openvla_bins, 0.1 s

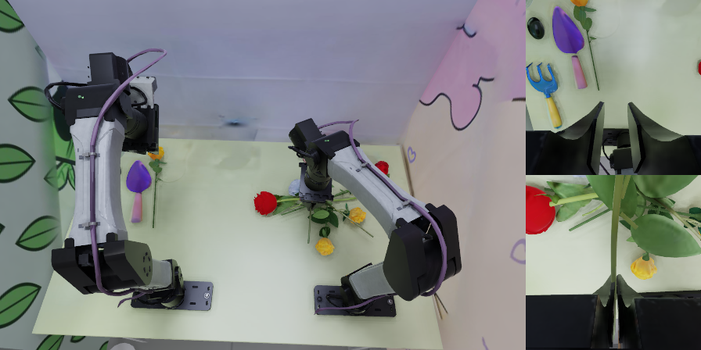R 123 77 830, 1 37 93, 99 10 -6, 2. L -259 -61 738, 1 5 100, 100 3 -1, 26. Camera 870, 0 -52 -86

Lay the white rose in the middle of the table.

127 127 129 128 128 128 0 128 128 128 128 128 128 76
